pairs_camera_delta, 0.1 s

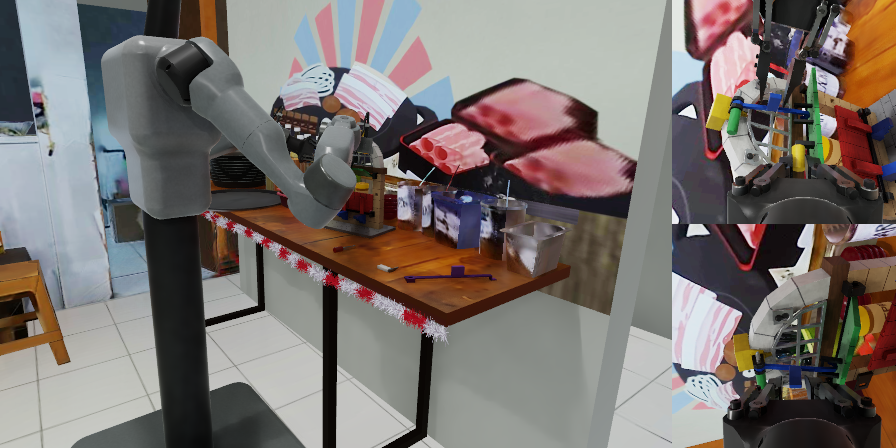R 37 -237 1433, 7 -6 100, -15 99 7, 27. L -6 -211 1494, 92 35 19, -33 93 -15, 15. Camera 399, 1 -97 -25

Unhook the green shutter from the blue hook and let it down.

R: position x=-1 y=+2 z=+1 rotation rx=-0.1 ry=+0.0 rz=+0.0 grip=-26 | L: position x=+0 y=+0 z=+0 grip=-12
